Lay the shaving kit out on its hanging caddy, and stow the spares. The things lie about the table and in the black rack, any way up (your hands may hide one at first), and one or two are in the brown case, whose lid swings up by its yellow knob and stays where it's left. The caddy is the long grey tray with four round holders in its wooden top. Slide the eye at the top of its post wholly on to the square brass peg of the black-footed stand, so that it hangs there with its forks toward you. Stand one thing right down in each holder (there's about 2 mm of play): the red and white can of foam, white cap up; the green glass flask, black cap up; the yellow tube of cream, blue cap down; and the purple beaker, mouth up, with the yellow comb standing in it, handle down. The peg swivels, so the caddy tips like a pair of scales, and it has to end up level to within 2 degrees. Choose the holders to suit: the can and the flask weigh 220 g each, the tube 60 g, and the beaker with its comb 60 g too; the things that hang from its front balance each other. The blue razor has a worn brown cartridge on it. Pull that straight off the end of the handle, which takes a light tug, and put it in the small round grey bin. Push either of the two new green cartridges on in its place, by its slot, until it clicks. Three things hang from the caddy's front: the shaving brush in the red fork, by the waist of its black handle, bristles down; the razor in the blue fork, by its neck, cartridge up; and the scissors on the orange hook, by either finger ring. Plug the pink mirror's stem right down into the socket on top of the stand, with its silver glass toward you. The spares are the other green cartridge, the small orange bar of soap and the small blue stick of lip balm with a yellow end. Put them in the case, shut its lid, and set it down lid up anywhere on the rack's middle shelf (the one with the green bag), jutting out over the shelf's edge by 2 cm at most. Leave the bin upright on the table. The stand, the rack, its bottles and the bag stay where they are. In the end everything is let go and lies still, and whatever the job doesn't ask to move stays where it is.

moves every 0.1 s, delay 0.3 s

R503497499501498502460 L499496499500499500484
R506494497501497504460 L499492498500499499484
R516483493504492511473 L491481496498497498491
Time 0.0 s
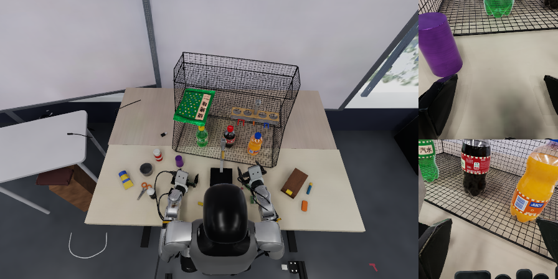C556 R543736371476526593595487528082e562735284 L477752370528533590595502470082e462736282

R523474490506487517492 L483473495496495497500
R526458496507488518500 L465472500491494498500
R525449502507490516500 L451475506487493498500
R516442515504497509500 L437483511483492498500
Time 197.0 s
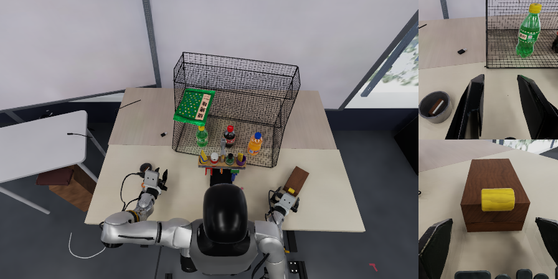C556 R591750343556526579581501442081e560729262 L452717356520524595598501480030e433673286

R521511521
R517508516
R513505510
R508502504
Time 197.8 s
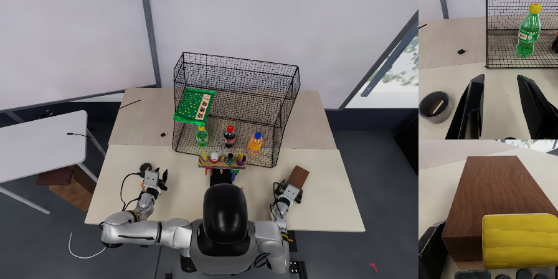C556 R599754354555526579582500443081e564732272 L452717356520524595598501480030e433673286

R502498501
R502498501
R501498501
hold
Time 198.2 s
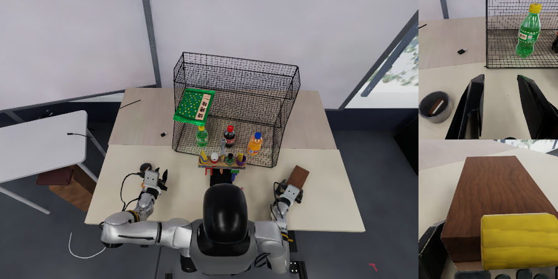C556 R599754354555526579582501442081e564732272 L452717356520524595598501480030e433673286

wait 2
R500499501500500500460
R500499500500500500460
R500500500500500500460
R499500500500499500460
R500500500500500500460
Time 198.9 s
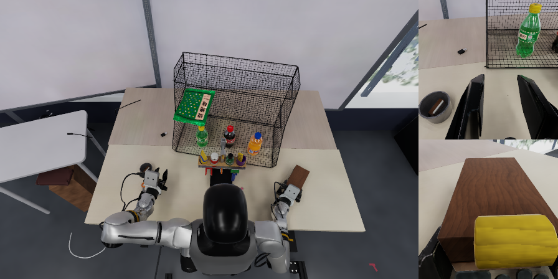C556 R599754354556526579582501442067e564732272 L452717356520524595598501480030e433673286

R500500500500500500460
hold
hold
hold
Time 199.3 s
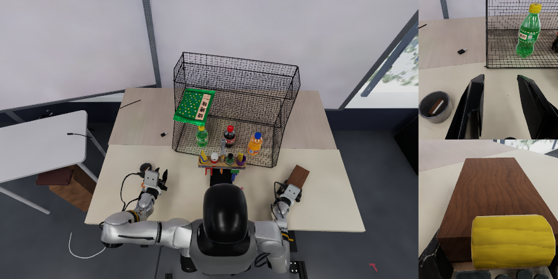C556 R599754354556526579582501442066e564732272 L452717356520524595598501480030e433673286

hold
R500497500
R500493500
R499482500
R500472501
R500464501
R500463501502499499490
R494464498502494498490
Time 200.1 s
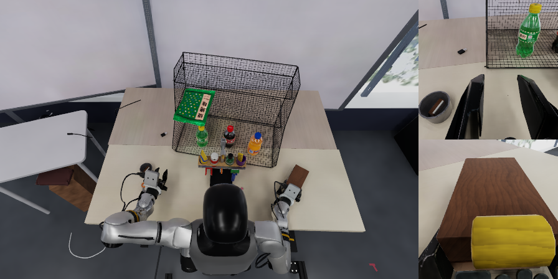C556 R599751354555528579582500443066e566731271 L452717356520524595598501480030e433673286

R489463496502490496490
R477456492502481493490
R468447491502473490490
R461440503503470491490
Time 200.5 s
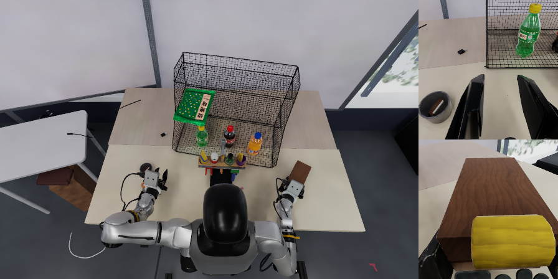C556 R598741353552527581584499446066e569728269 L452717356520524595598501480030e433673286

R459437516505471493490
R461443535505477498490
R465451545504482501490
R468458553503486503490
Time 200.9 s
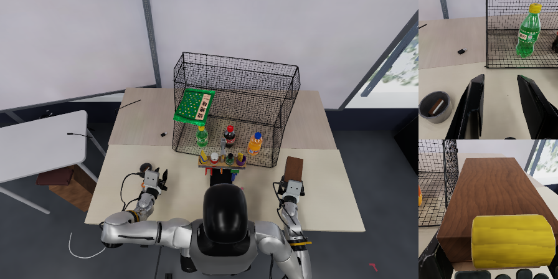C556 R587725352527524593596490475066e577719264 L452717356520524595598501480030e433673286

R473467554500488504490
R474471555499489504490
R476471555499489504490
R479476557498492504490
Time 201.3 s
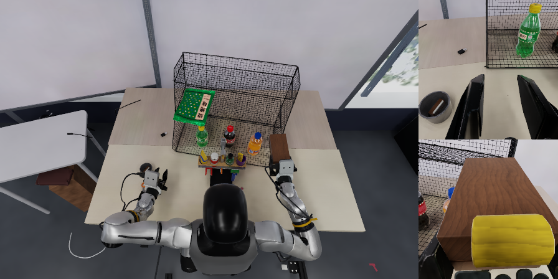C556 R569704371499516599599490503066e586713287 L452717356520524595598501480030e433673286

R482478560497495504490
R495491563494506504490
R507502564491516504490
R517513558489523503490
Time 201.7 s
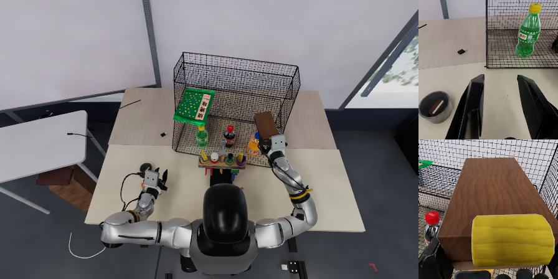C556 R558693390484515597598495517066e583706309 L452717356520524595598501480030e433673286

R522513552489526502490
R521509540492522502490
R519504531495518501490
R515498519499512500490
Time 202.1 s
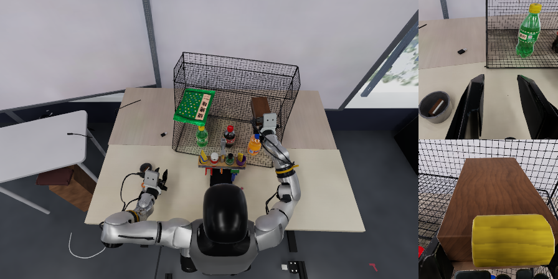C556 R558696411501528596600500499066e571699326 L452717356520524595598501480030e433673286

R511493512501508500490
R504488506503503500490
R500484504504501500490
R498484503504500500490
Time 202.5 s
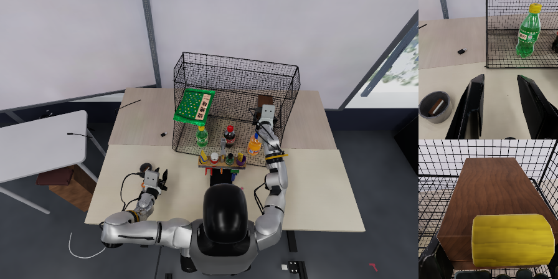C556 R563701418516535592599500483066e562694332 L452717356520524595598501480030e433673286

R497484502504500500490
R497484502504500499490
R496483502504500499490
R496486502504500500490
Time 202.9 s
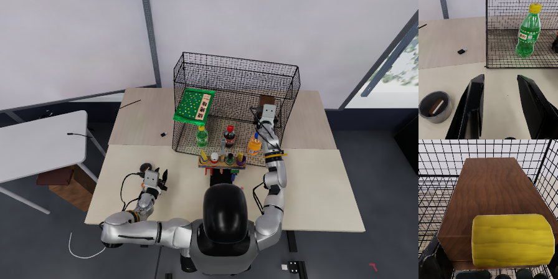C556 R564702419518536592598500480066e561693332 L452717356520524595598501480030e433673286

R498491502
R500496501
R500497500
hold
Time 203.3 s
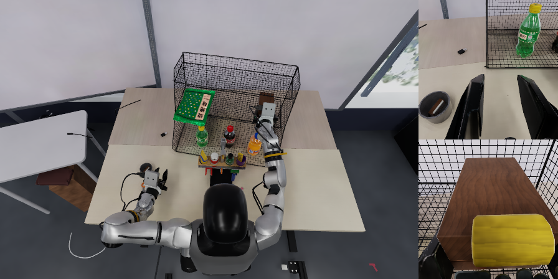C556 R563698419518533593598500481066e561692332 L452717356520524595598501480030e433673286

hold
hold
hold
hold
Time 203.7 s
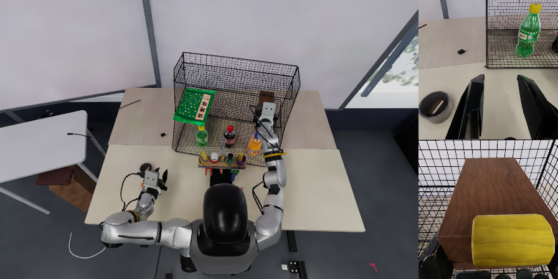C556 R563697420518532593598501481066e561692332 L452717356520524595598501480030e433673286

R501503500
R501506499499499499490
R501512499
R502516499
R501514499
R500508500
R500504500
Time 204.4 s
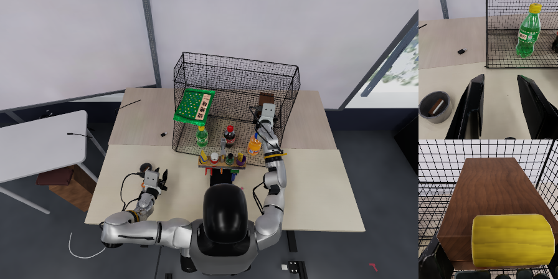C556 R563701419518533593598500481066e561694332 L452717356520524595598501480030e433673286

R501503500
R500503500
R500503500
R500503500
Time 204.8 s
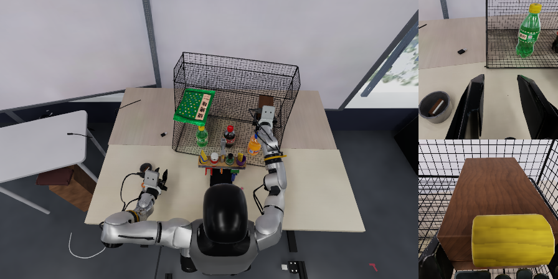C556 R563702419517532593598500482066e562695332 L452717356520524595598501480030e433673286

R500503500
R500503500
R500503500
R500502500
R500502500
R501502500
R501502500
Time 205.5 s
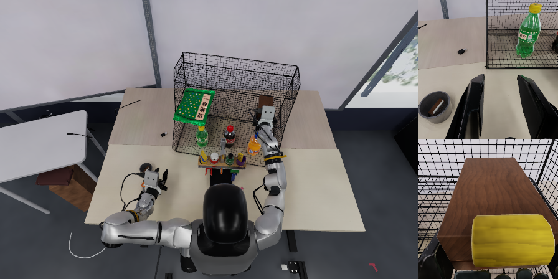C556 R563702419518532593598500481066e562696332 L452717356520524595598501480030e433673286

hold
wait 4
R500502499499500500516
R500501499499500500516
R499501500500500500514
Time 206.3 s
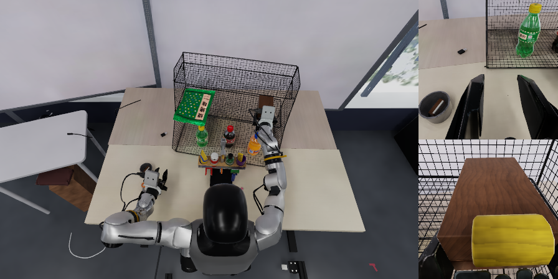C556 R563702419517532593598500482066e562696332 L452717356520524595598501480030e433673286

hold
hold
hold
hold
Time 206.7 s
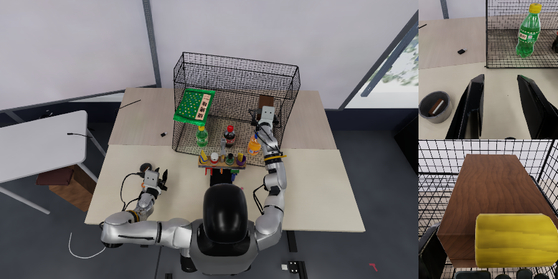C556 R563703419517533593598499482081e562696332 L452717356520524595598501480030e433673286

hold
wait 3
R500497500 L497503496500502502527
R500494500 L495506492500504504527
R500485499 L487516478500511511516
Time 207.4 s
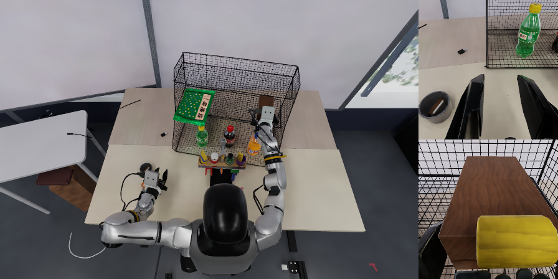C556 R563703419518532593598500482081e562696332 L452717356520524595598501480030e433673286

R501476499 L482523467500517516500
R502471499 L471532457496518519500
R504471499 L467536454492516519500
R504476495499499502500 L462542458486506514500
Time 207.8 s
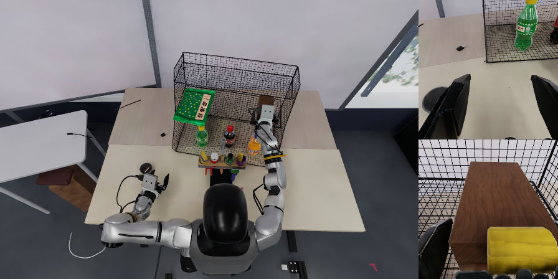C556 R562698419517531594598499483081e561693332 L449722350526527593595510470057e433674286

R505481492500498503500 L461545465482497508500
R503480482504493506500 L471549480483492497500
R499477475508489509500 L478551492486489490500
R499478463510485510500 L489543499490491488500
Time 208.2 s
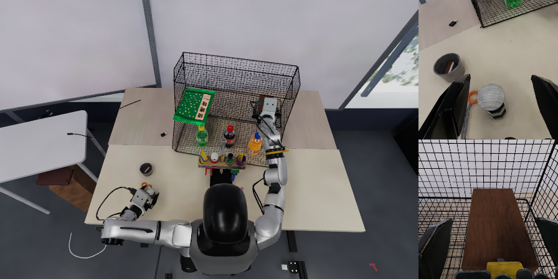C556 R563689418516531594599500483081e563689331 L439736336533544584588519456057e432679287

R494478455511481512500 L491531501494493491500
R495495447507482510500 L493516500497496496500
R493510443503482508500 L493507499498497499500
R495522441501485504500 L494502498
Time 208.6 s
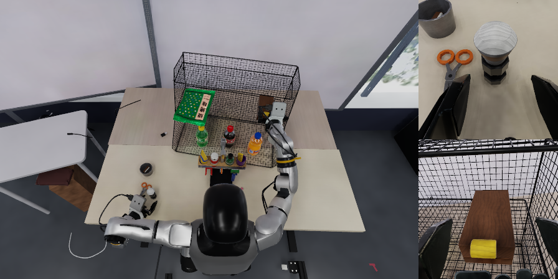C556 R566685407501525597599511496081e573695324 L436750335532549581592501462057e430688290

R498526441500487502500e520532451 L495502497
R500526444501490499500e513530448 L496501497
R505525446503493497500 L496502497
R510526448505496493500 L496501498
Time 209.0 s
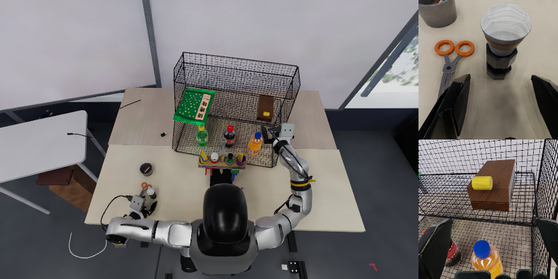C556 R565697387482527594598517513081e583707308 L435752336532549581593499463057e430691290

R514525450507498491500 L497501498
R515521454508500489500 L498501498
R515520458507500489500
R512512471506500491500
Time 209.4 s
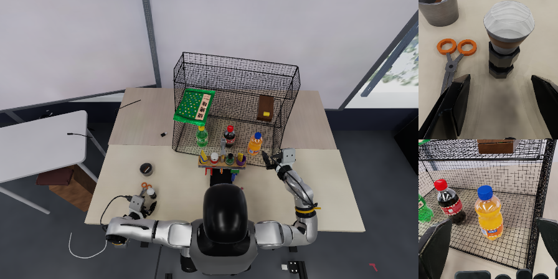C556 R566710370476529593597515520081e585715290 L434752335531550581593500464057e430691290

R509507482504501493500
R505502492502501495500
R504503495
R504503497
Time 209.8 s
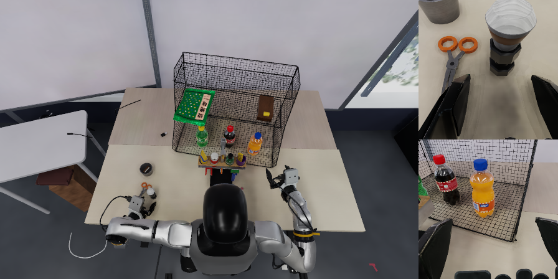C556 R570717357478525594598504521081e581720271 L434752335531550581593500464057e430691290

R504504497
R505504498
R505504498
R504503498
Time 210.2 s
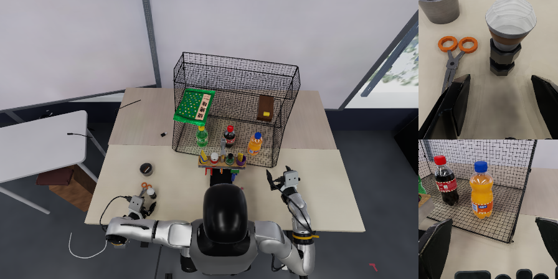C556 R570717356479523595598501521081e580720269 L434752335531550581593500464057e430691290

R503502499
hold
hold
hold
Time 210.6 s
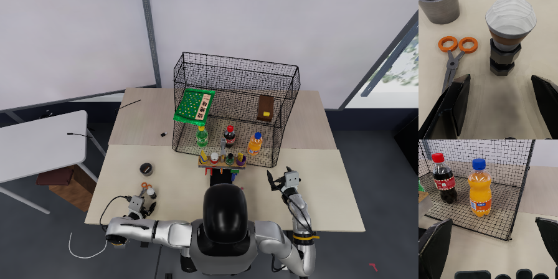C556 R571717356480525595598501521081e580720269 L434752335531550581593500464057e430691290

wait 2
L503501503
L505503505
L509507512
L514511517
L512511517
L508508513
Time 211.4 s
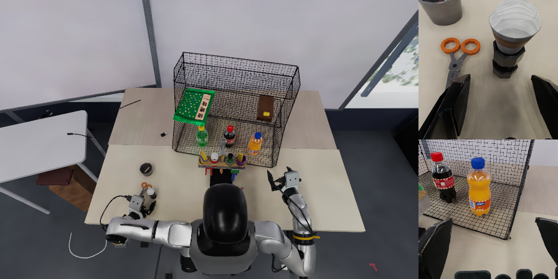C556 R571718356480525595598501520081e580720269 L434753337530550581594500466057e430691291

L505504507
L504501504
L504500503
L504500502
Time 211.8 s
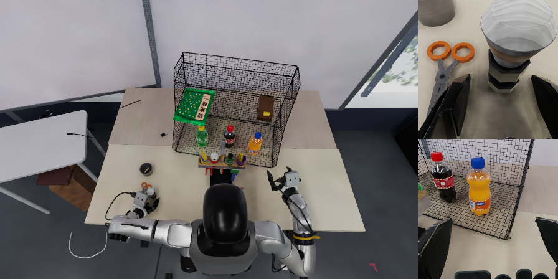C556 R571718356480525595598501520081e580720269 L437756341530551581594500466057e430693293

L504500502
L504500502
L504500502
L503500501
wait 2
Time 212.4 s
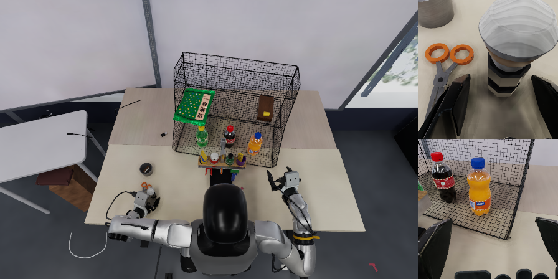C556 R571718356480525595598501520081e580720269 L437756341531550581594500465057e430693293

L501500500500500500460
L501500500500500500460
L500500500500500500460
L500500500500500500474
